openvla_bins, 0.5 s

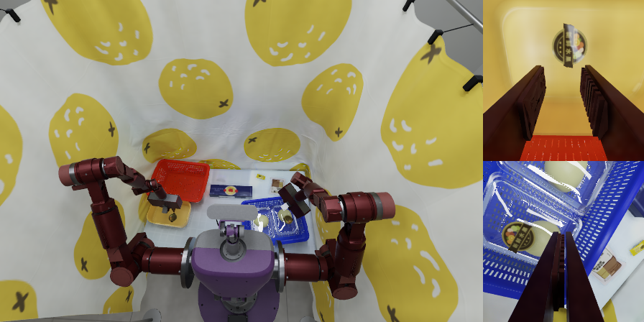R 227 246 1168, -24 44 87, -55 -79 25, 0. L -410 282 1271, 0 59 81, -99 -10 8, 26. Camera 1310, -1 -54 -84

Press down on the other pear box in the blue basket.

128 128 128 128 128 128 0 196 93 77 128 129 128 0
